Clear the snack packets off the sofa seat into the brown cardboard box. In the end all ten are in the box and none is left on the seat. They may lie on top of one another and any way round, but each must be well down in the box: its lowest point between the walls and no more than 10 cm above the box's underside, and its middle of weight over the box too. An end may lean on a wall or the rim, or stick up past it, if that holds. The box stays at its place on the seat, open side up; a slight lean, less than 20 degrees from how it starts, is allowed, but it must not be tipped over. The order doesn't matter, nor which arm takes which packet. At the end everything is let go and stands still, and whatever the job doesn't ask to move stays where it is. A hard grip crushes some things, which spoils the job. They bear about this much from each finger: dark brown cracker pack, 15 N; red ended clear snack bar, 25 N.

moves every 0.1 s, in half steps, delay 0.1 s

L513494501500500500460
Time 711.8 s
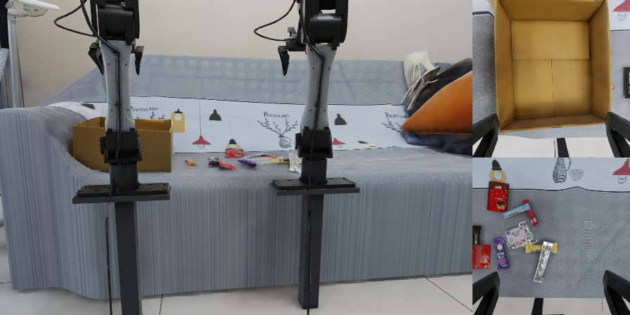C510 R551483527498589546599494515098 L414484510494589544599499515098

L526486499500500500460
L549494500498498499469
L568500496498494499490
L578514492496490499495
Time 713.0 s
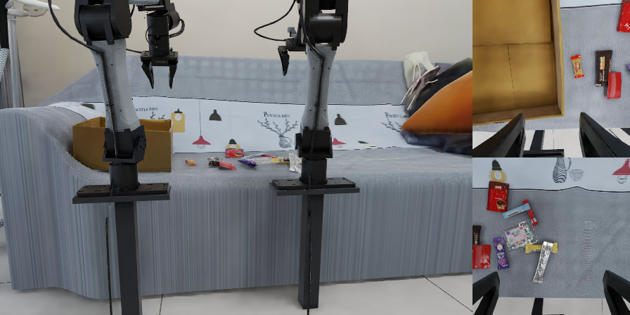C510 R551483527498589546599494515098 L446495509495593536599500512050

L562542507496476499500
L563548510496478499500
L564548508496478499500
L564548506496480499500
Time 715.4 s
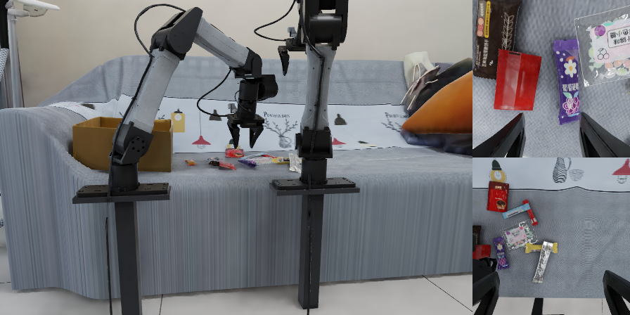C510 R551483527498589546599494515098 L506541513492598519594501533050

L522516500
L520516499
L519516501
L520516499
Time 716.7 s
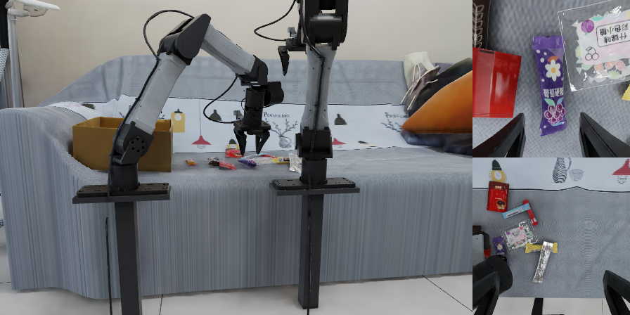C510 R551483527498589546599494515098 L511546515494598519594499534050

L497502492
L493500495
L493500495
L494500498
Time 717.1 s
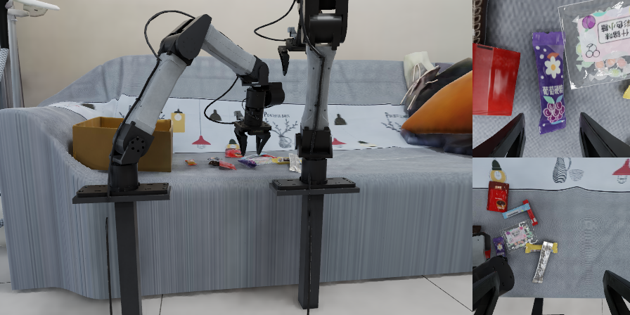C510 R551483527498589546599494515098 L511547514493598518594500535050

L496500499
hold
hold
hold
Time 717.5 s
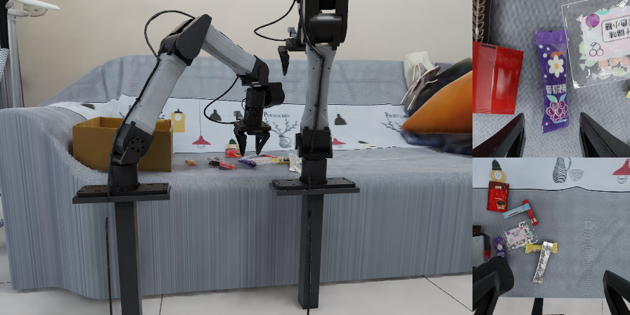C510 R551483527498589546599494515098 L510547514492598518594501535050

hold
L503506499
L504510495500498500500
L507512494
L507516494
L506518496
L505518498501496498500
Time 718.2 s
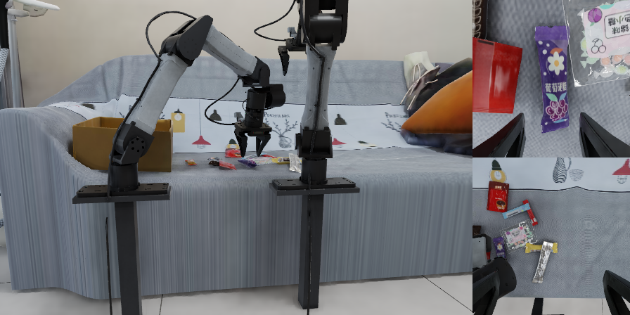C510 R551483527498589546599494515098 L511548513492598517594502535050

L504522500
L504526500
L503526499
L501530496
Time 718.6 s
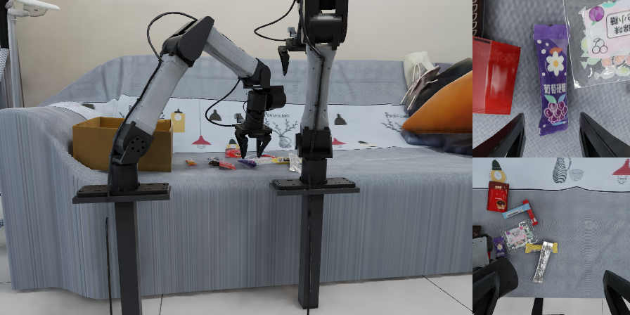C510 R551483527498589546599494515098 L511549513492598517593501537050

L501532496
L501532496
L501532498
L501532496
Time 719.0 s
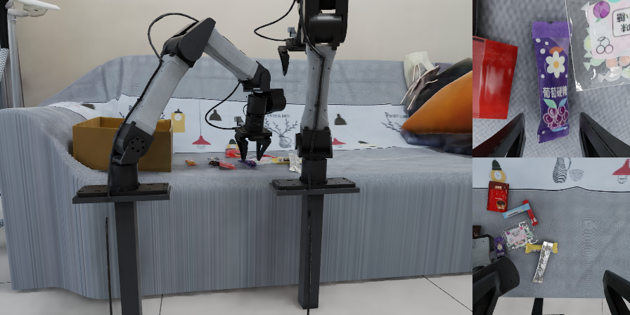C510 R551483527498589546599494515098 L511551513492598517593501537050

L501530498
L501530498
L501528498
L501528498
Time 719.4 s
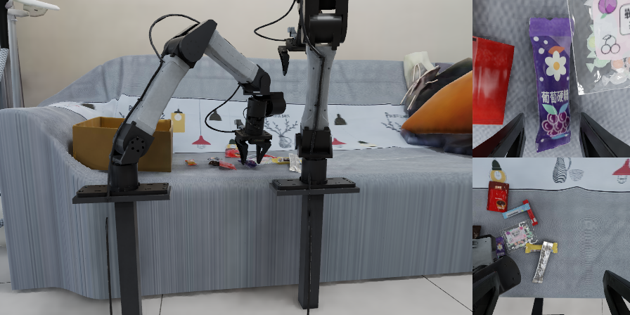C510 R551483527498589546599494515098 L511554513492598517593501537050

L501530496
L500530494
L501530492
L501530492
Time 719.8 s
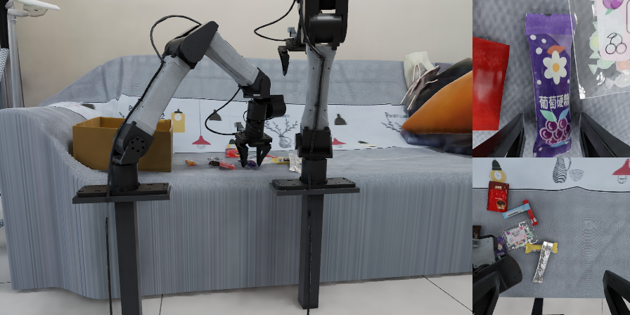C510 R551483527498589546599494515098 L511556513492598517593501537050

L503530493
L501530492
L500500500
L500500500
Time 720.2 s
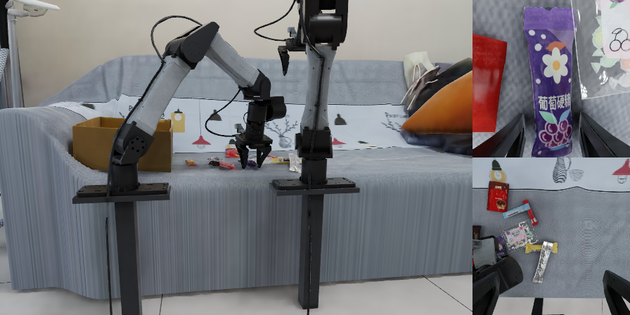C510 R551483527498589546599494515098 L511557513492598517593501537050

L502498501
hold
L502498501500500500495
L502498501500500500495
L500500500500500500491
L498502499500500500491
L498502499500500500491
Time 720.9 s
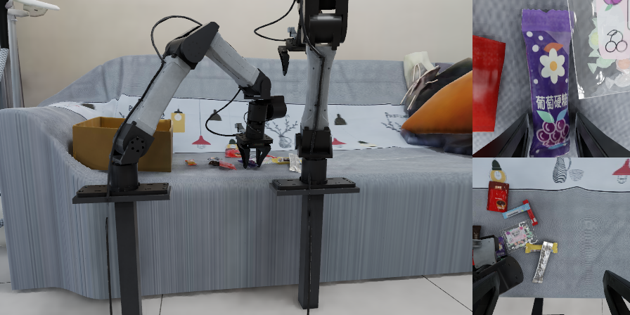C510 R551483527498589546599494515098 L512556513492598517593501537041

L498502499500500500491
L498502499500500500491
L498502499500500500491
L498502499500500500491
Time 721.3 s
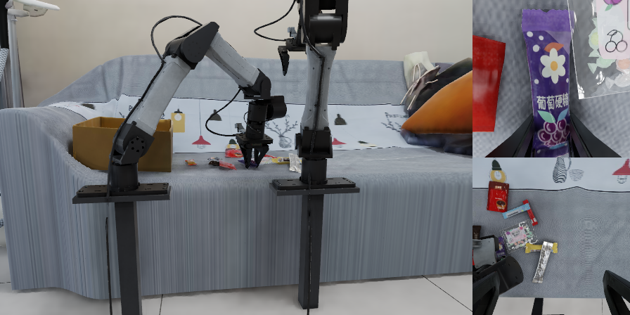C510 R551483527498589546599494515098 L512556513492598517593501537029

L498502499500500500491
L498502499500500500491
L498502499500500500491
L498502499500500500491
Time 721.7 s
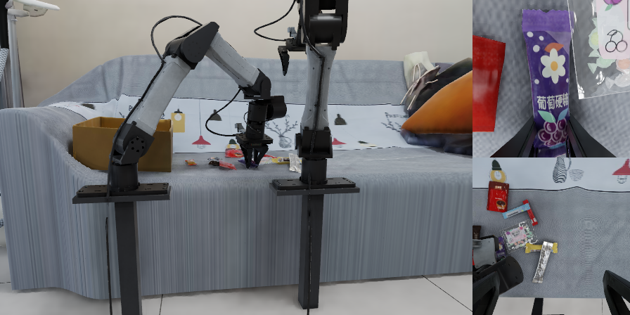C510 R551483527498589546599494515098 L512556513492598517593501537025

L498502499500500500491
L499502497500500500506
hold
hold
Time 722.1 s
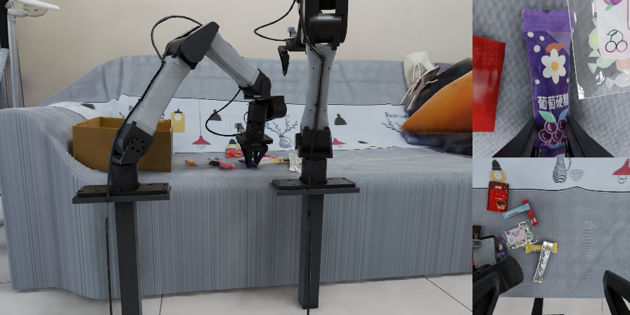C510 R551483527498589546599494515098 L512556513492598517593501537024

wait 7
L496486499
L494470498
L483442500
L470416501500502500500
L447386503500508500500
L431362512503512497500
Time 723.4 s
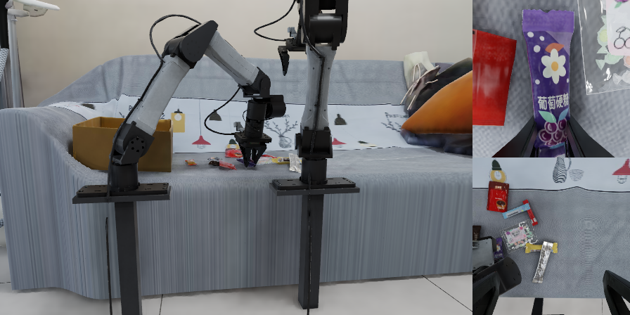C510 R551483527498589546599494515098 L510554512491598516593503537024

L407356517504514495500
L391366515503518499500
L377386508499522502500
L372400504499526504500
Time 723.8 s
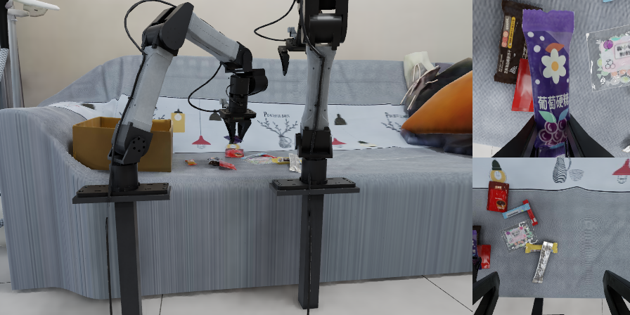C510 R551483527498589546599494515098 L497535516495598519594499534024

L382418501497526503500
L397428500499526504500
L410438499499526502500
L438454495499522502500
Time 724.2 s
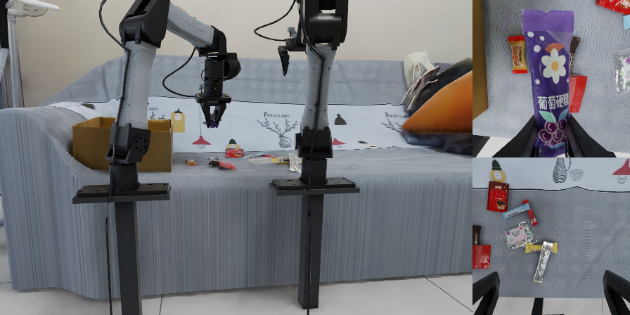C510 R551483527498589546599494515098 L479524518495598518596500528024

L437456497500522500500
L431454501501522498500
L415448503503520499500
L433452502503518497500
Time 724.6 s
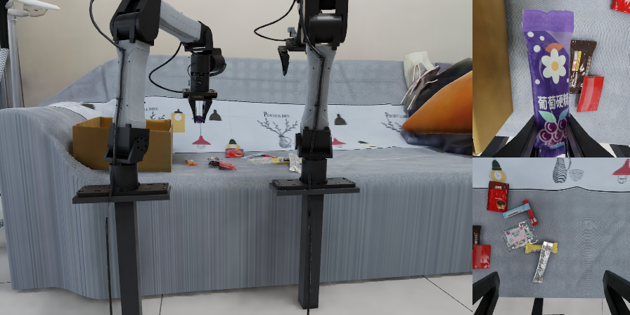C510 R551483527498589546599494515098 L469521519495599517598501522024

L436456499503520499500
L434460500503522499500
L419458505503522497500
L437458503505518498500
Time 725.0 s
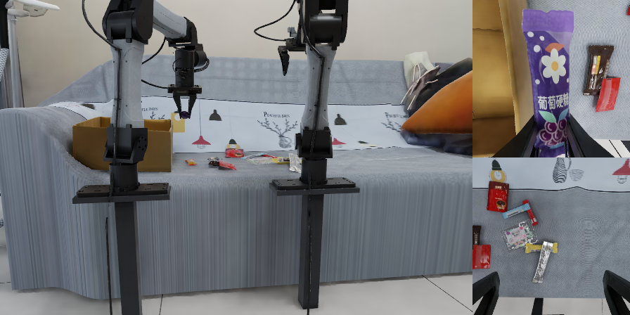C510 R551483527498589546599494515098 L457518520496599515599501517024

L438460504507520498500
L435462507508522497500
L420460512508524497500
L438460510510520497500
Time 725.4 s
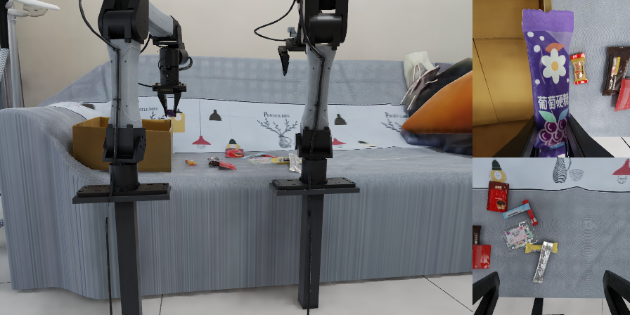C510 R551483527498589546599494515098 L445517521497599514599501512024

L444462512510522497500
L440464517512524496500
L422466523512522496500
L440468522511518498500
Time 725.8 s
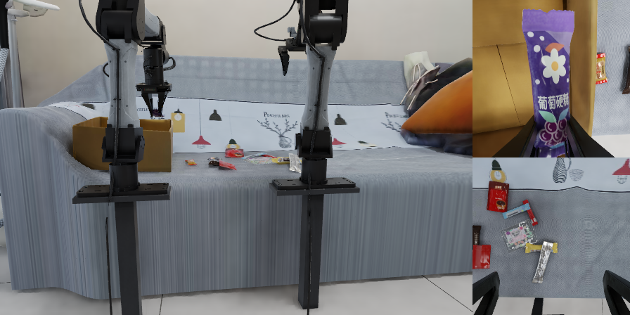C510 R551483527498589546599494515098 L434517522499599513600501507024

L446478528511522498500
L445492532510522497500
L427502538510522497500
L440496537511518500500
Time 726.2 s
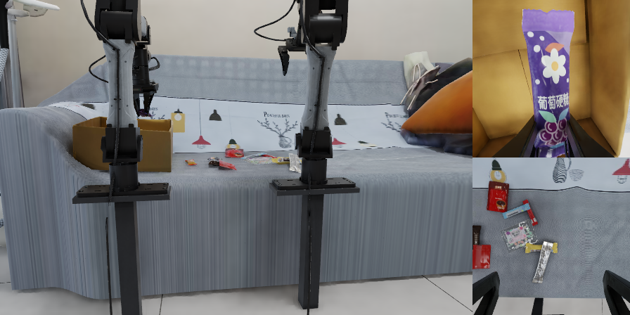C510 R551483527498589546599494515098 L424517522500599512600499502024

L446502544515520500500
L446510550517520500500
L434522554517520500500
L445516547514516501500
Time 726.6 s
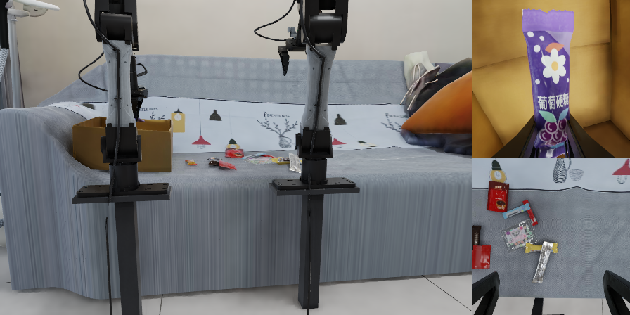C510 R551483527498589546599494515098 L415522524502599512600498497024

L456526547514516501500
L462536547515518500500
L458550548513516499500
L463546539511514500500
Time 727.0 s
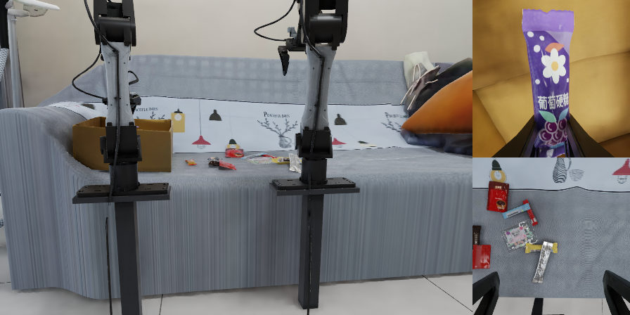C510 R551483527498589546599494515098 L408528528503599513600498492024

L472540538511512500500
L482530536513510501500
L482530534513508501500
L484528530511506500500
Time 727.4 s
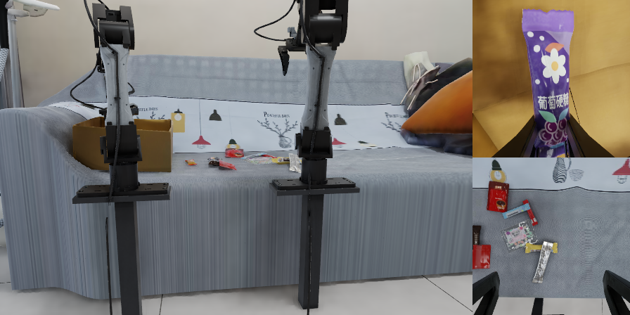C510 R551483527498589546599494515098 L405536531503599513599498489024

L485522528511504500500
L485516528511504500500
L486514525509504499500
L487514523509504499500
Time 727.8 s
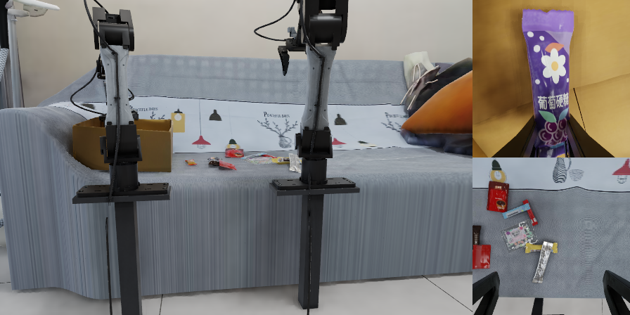C510 R551483527498589546599494515098 L404541533503599514599499488024

L488514521509504499500
L488514521509504499500
L489508522509504499500
L490502520507504498500
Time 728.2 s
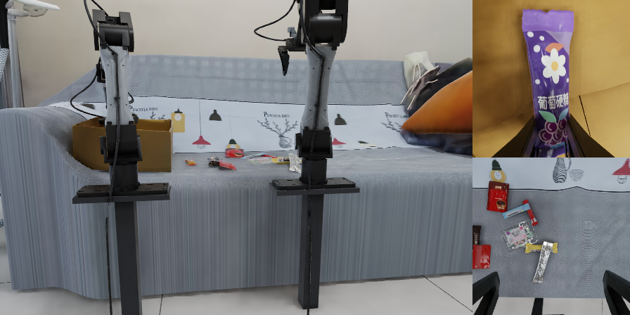C510 R551483527498589546599494515098 L403544533503599514599499488024

L491498518507504498500
L492496516507504498500
L492496516507504498500
L492496516507504498500
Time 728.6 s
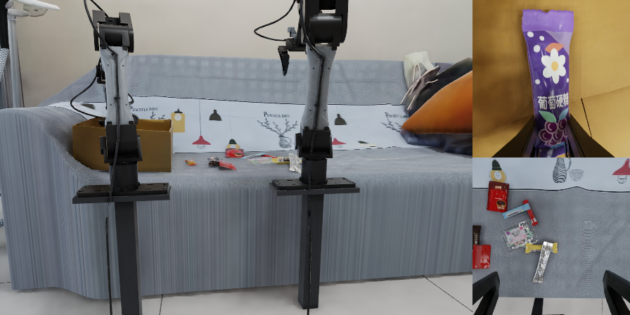C510 R551483527498589546599494515098 L403544534503599514599499487024

L492496516507504498500
L494494515506502500500
L494494515
L495494513
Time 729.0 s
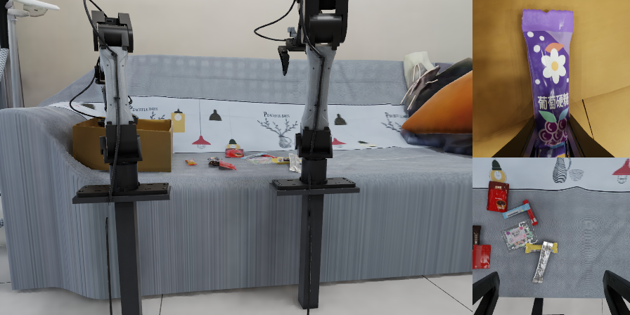C510 R551483527498589546599494515098 L402545534505599516599497486024

L496494511
L498494506
L499496502
L501496498
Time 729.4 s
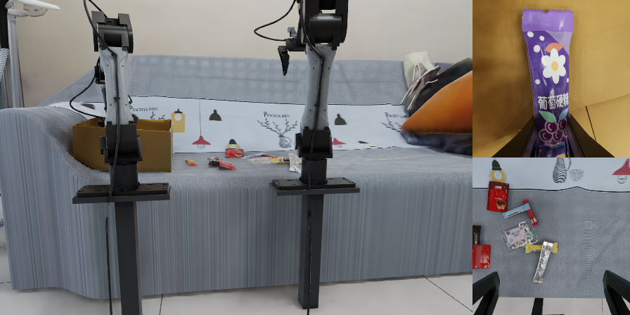C510 R551483527498589546599494515098 L402544536504598518599498486024

L501496498
L499496497
L499496497
L501496496
L501498496
L501498496
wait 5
L501498498500500500539
L499498497500500500539
L501498498500500500523
